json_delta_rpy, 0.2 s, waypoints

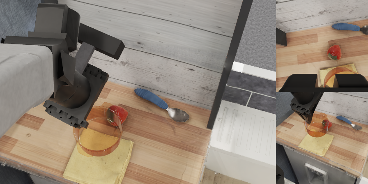R 275 74 72, 46 -1 -89, -13 -99 -6, 3. Camera -7 -147 595, 58 22 -78, 36 -93 0

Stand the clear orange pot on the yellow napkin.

{"arm": {"position": {"x": -7.7, "y": -6.2, "z": -6.7}, "rotation": {"roll": -1.0, "pitch": 0.0, "yaw": -1.9}, "grip": 0.00}}
